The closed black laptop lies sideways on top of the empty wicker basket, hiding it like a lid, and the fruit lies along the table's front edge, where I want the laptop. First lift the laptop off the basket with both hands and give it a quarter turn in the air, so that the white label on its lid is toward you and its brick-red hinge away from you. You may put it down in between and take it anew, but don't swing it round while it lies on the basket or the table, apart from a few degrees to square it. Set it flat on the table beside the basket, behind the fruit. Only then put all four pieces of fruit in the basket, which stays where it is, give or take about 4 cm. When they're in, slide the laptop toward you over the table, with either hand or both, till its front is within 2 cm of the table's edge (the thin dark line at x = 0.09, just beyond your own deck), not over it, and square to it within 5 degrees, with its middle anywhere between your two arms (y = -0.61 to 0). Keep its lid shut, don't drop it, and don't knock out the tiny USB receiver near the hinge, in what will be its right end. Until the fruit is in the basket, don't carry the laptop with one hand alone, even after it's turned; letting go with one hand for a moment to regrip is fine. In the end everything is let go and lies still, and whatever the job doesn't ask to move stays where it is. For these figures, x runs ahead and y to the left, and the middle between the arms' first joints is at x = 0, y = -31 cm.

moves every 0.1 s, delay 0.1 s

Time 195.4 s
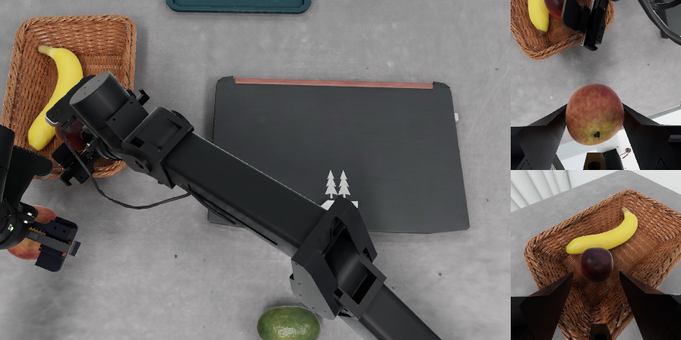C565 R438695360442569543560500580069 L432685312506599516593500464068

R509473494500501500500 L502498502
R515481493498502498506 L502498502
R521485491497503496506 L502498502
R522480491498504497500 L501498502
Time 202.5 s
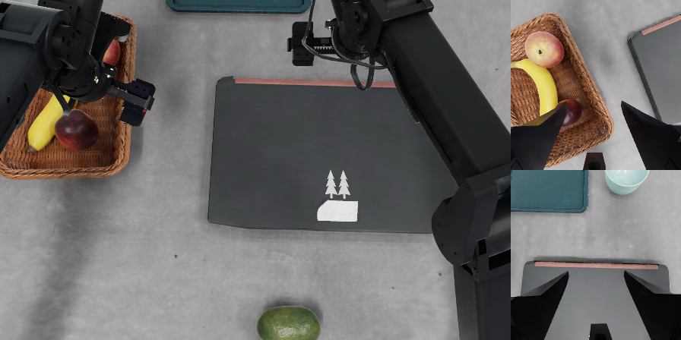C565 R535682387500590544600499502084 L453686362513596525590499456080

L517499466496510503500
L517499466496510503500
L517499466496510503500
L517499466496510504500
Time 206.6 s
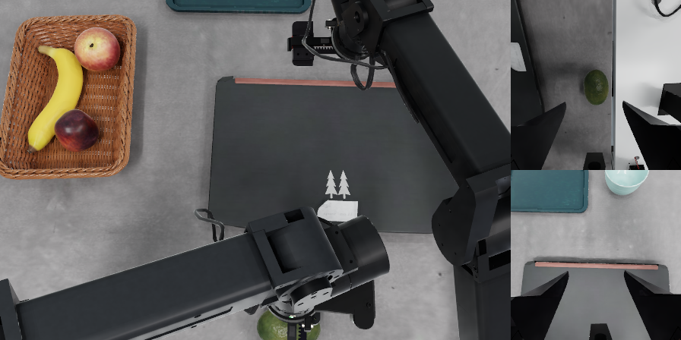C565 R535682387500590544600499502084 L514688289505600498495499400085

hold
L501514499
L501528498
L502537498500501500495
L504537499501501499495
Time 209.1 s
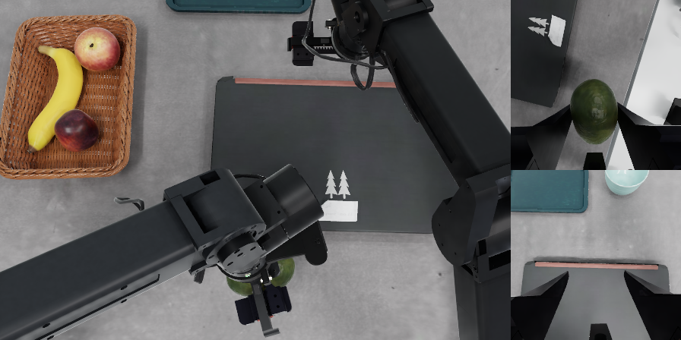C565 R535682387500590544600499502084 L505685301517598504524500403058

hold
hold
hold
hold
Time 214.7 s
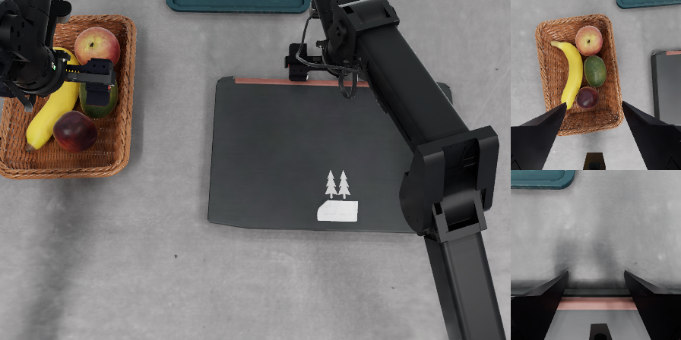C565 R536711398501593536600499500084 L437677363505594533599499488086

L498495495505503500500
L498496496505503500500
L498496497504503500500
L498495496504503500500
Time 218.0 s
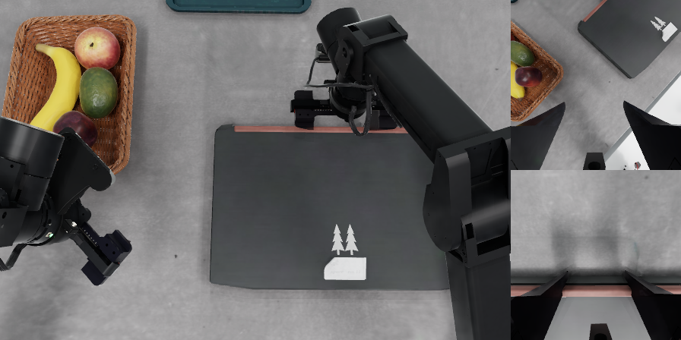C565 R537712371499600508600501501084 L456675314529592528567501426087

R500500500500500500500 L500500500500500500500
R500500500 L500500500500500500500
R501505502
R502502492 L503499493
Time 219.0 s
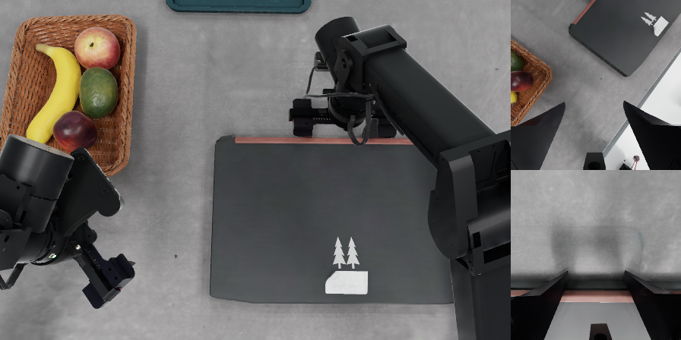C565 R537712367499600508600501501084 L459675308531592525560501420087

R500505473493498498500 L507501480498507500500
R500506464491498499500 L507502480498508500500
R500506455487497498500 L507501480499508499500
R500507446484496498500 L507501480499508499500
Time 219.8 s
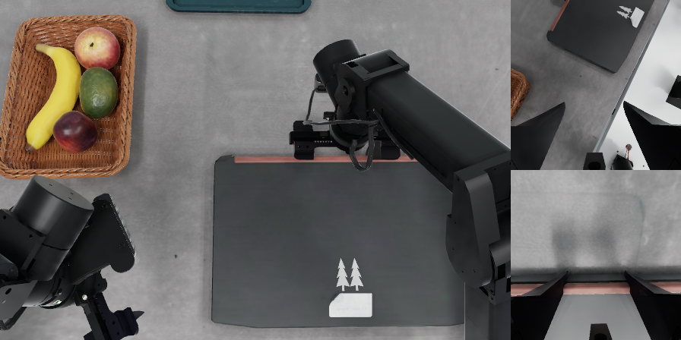C565 R537711357500600510600499502084 L464676295535592518545500410087

R499510452485498499500 L503501489499504500500
R500511455484498499500 L502501492
R500511457484498499500 L502500493499502500500
R500510458485498499500 L502500492
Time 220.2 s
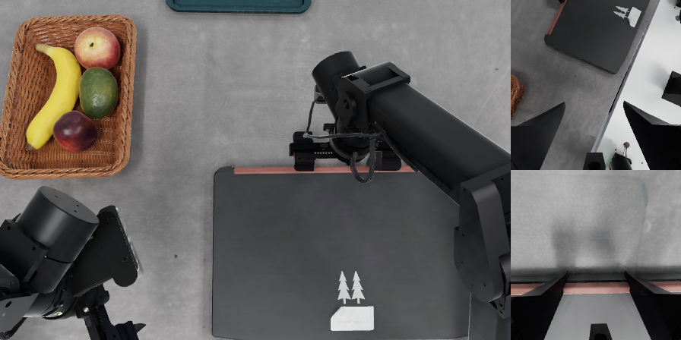C565 R537711353501600510600499502084 L465676292536592516541500409087

R500510456485498499500 L502501492499502500500
R500511455484498499500 L502501493
R500511456484498499500 L501501493500502501500
R500511458484498499500 L501500494
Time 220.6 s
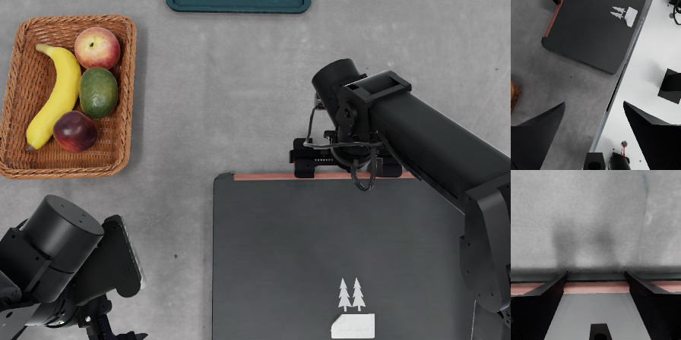C565 R537710350501599511600499502084 L466676289536592514537499407087

R500511460484498499500 L500500497
R500511462484498499500
R501511464484498499500
R501511464484498499500
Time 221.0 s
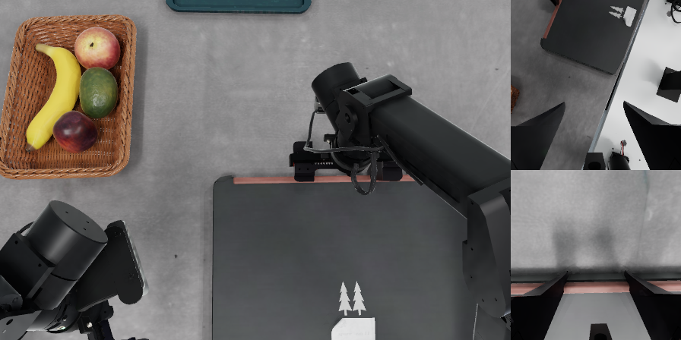C565 R537710349501599511600499502084 L467676289536592514537499407087

R501511463484498499500
R500511463484498499500
R501511464484498499500
R501511464484498499500
R501510474487499499500
R501508485490500499500
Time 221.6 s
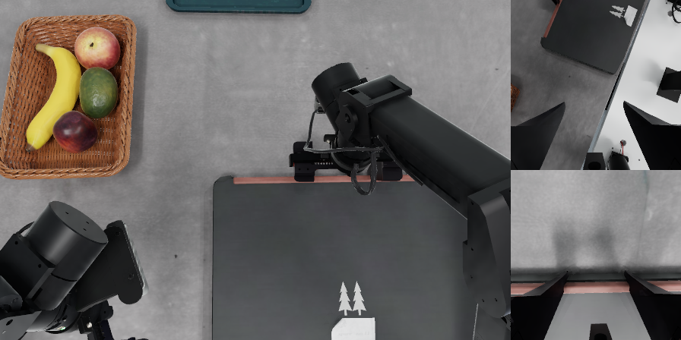C565 R537710349501599511600499502084 L466676289536592514537499407087

R501502494493500500500
R501494502497500500500
R501471501500500500500
R501449502504500500500
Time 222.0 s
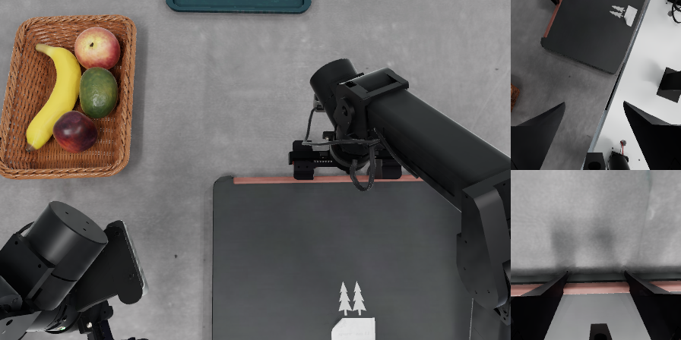C565 R537710349501600507600499502084 L466676289536592514537499407087

R503437494507500500500
R504438485508500499500
R507445472507500498500
R508449467508500498500
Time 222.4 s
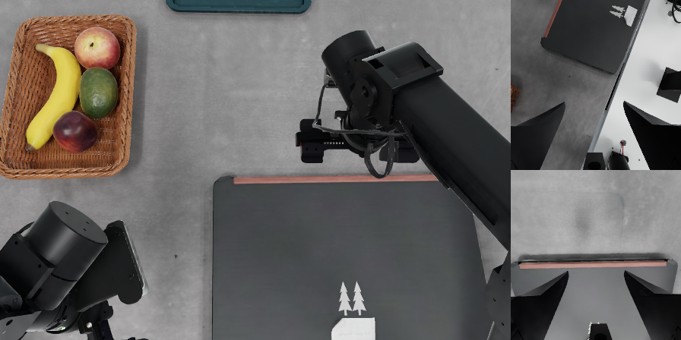C565 R537685345500599517600499502084 L466676289536592514537499407087

R507470477505500499500
R504489491
R502501499
hold
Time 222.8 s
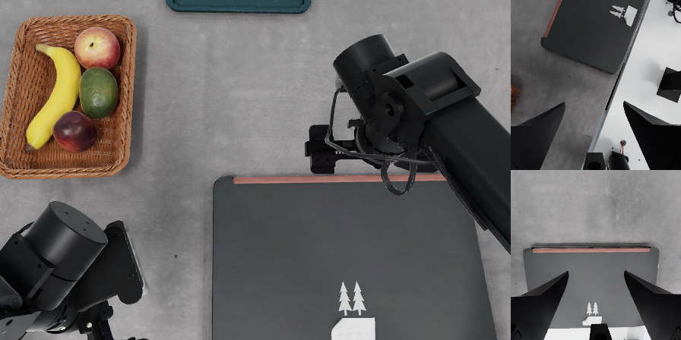C565 R539678339500598521600499503084 L466676289536592514537499407087

hold
hold
hold
hold
hold
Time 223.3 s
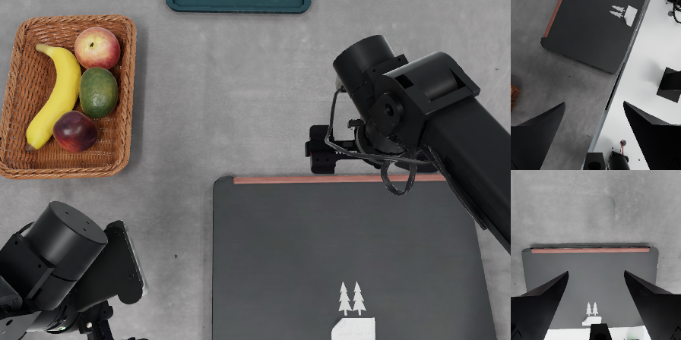C565 R539678339501598521600499503084 L466676289536592514537499407087

hold
hold
hold
hold
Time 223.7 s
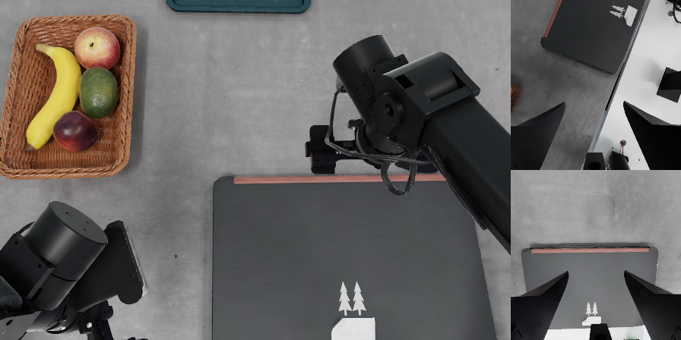C565 R539678339501598521600499503084 L466676289536592514537499407087

hold
hold
hold
hold
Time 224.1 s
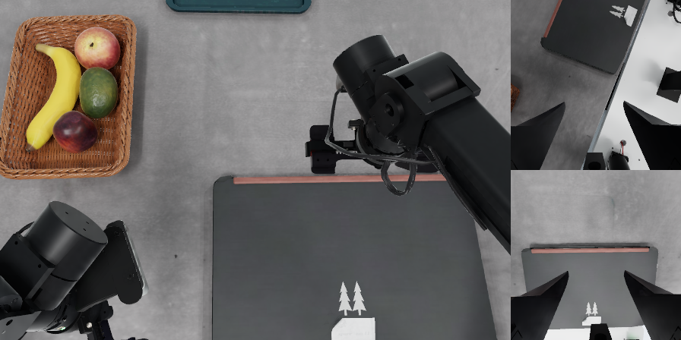C565 R539678339501598521600499503084 L466676289536592514537499407087

done
